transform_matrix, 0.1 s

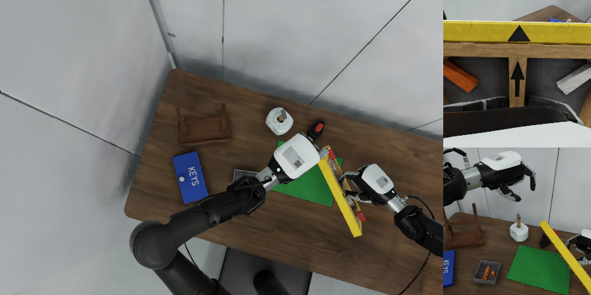R 437 -18 139, -45 65 -61, 72 67 18, 17, tips -54 133 169, -50 169 165, -38 120 98, -57 127 97, -78 130 93. L 467 149 359, 13 -51 -85, 55 -67 49, 38, tips 63 122 172, 58 182 165, 42 123 105, 60 125 99, 80 126 100. Camera 303 350 1218, 14 4 -99, 27 -96 0
right matrix: -0.528 0.720 -0.450 0.437 0.362 0.670 0.648 -0.018 0.768 0.179 -0.614 0.139; gripper: 0.017; thumb: -0.054 0.133 0.169; index: -0.050 0.169 0.165; middle: -0.038 0.120 0.098; ring: -0.057 0.127 0.097; little: -0.078 0.130 0.093
left matrix: 0.823 0.553 0.130 0.467 0.533 -0.673 -0.513 0.149 -0.196 0.492 -0.848 0.359; gripper: 0.038; thumb: 0.063 0.122 0.172; index: 0.058 0.182 0.165; middle: 0.042 0.123 0.105; ring: 0.060 0.125 0.099; little: 0.080 0.126 0.100

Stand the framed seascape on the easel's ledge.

right matrix: -0.416 0.793 -0.444 0.437 0.328 0.586 0.741 0.026 0.848 0.163 -0.504 0.147; gripper: 0.000
left matrix: 0.876 0.457 0.151 0.451 0.477 -0.779 -0.408 0.136 -0.069 0.430 -0.900 0.352; gripper: 0.046
